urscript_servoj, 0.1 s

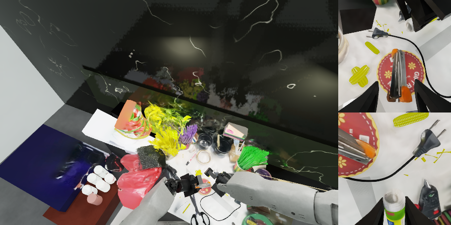R joints -29 -40 91 78 -65 -47 -27, 345 -226 61, 8 -17 -98, 68 -71 18, 25. L joints -1 11 -40 -63 -17 -5 33, 353 -98 79, 17 -77 -61, -98 -21 -2, 43. Torso joints -380. Base. Camera 160 60 1056, 57 0 -82, 1 -100 0
servoj([-0.5091, -0.7023, 1.5829, 1.3640, -1.1340, -0.8246, -0.4701]) # right
rq_move(185) # right
servoj([-0.0171, 0.1864, -0.6900, -1.0912, -0.2913, -0.0905, 0.5839]) # left
rq_move(132) # left
set_torso([-0.380])
set_base([0.000, 0.000, 0.0000])

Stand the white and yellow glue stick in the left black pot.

servoj([-0.4966, -0.7464, 1.5566, 1.4218, -1.1859, -0.7504, -0.5759]) # right
rq_move(255) # right
servoj([-0.0847, 0.2378, -0.6390, -1.1988, -0.2585, -0.0636, 0.5563]) # left
rq_move(129) # left
set_base([0.000, 0.000, 0.0001])
